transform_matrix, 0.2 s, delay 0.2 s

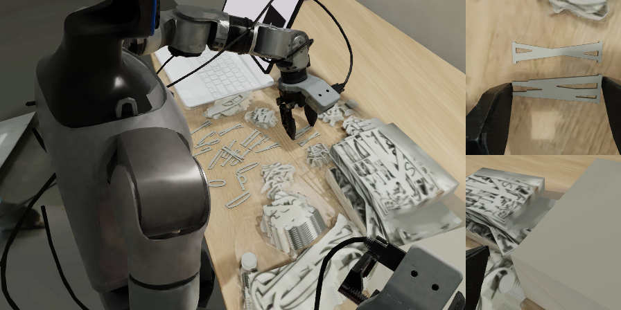R 231 -282 171, 88 37 -31, 37 -93 -6, 82. L 362 103 13, 5 -32 -95, -98 -18 1, 50. Camera -63 -392 622, 33 60 -73, 88 -48 0
right matrix: 0.308 0.370 0.877 0.231 0.065 -0.927 0.369 -0.282 0.949 -0.057 -0.309 0.171; gripper: 0.082
left matrix: 0.173 -0.983 0.054 0.362 -0.930 -0.181 -0.320 0.103 0.324 0.005 -0.946 0.013; gripper: 0.050

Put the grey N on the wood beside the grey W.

right matrix: 0.307 0.370 0.877 0.231 0.065 -0.927 0.369 -0.282 0.949 -0.056 -0.309 0.171
left matrix: 0.164 -0.985 0.061 0.362 -0.936 -0.175 -0.305 0.104 0.311 -0.007 -0.950 0.011; gripper: 0.063
